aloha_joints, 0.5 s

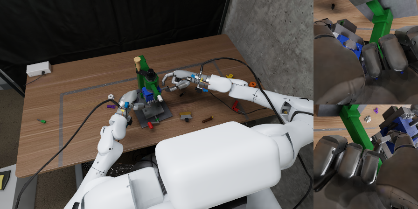R joints -25 -71 -56 -102 21 25 4, 500 -86 197, -14 80 -58, -99 -15 3, 25, tips -62 -146 232, -58 -179 232, -30 -144 134, -9 -147 131, 10 -154 122. L joints 64 38 23 -133 29 26 -17, 473 18 153, 10 -65 -76, 98 18 -3, 56, tips -67 136 225, -68 208 227, -30 153 127, -9 155 124, 10 161 115. Camera -82 119 993, 52 -14 -84, -27 -96 0
[1.113, 0.670, 0.410, -2.314, 0.504, 0.448, -0.288, 0.59, -0.067, 0.136, 0.225, -0.068, 0.208, 0.227, -0.030, 0.153, 0.127, -0.009, 0.155, 0.124, 0.010, 0.161, 0.115, -0.439, -1.248, -0.985, -1.777, 0.359, 0.445, 0.072, 0.26, -0.062, -0.146, 0.232, -0.058, -0.179, 0.232, -0.030, -0.144, 0.134, -0.009, -0.147, 0.131, 0.010, -0.154, 0.122]

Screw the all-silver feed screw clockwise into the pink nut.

[1.113, 0.670, 0.410, -2.314, 0.504, 0.448, -0.288, 0.14, -0.067, 0.136, 0.225, -0.069, 0.208, 0.227, -0.030, 0.153, 0.127, -0.009, 0.155, 0.124, 0.010, 0.161, 0.115, -0.466, -1.229, -0.978, -1.739, 0.298, 0.508, 0.016, 0.00, -0.056, -0.156, 0.227, -0.054, -0.168, 0.228, -0.030, -0.144, 0.134, -0.009, -0.147, 0.131, 0.010, -0.154, 0.122]
